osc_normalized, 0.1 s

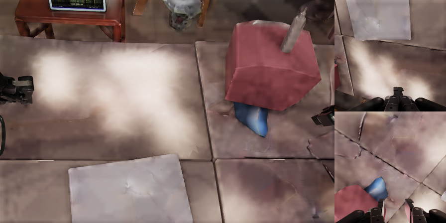R 440 -432 335, 33 9 -94, -53 84 -10, 38. L 434 248 375, 45 -26 -85, -4 95 -31, 1. Camera 47 31 868, 59 -12 -80, -5 -99 11

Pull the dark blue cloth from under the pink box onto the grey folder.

[0.058, -0.009, -0.098, -0.031, 0.035, 0.127, 0.14, 0.056, -0.165, -0.049, -0.071, 0.009, 0.011, 1.00]
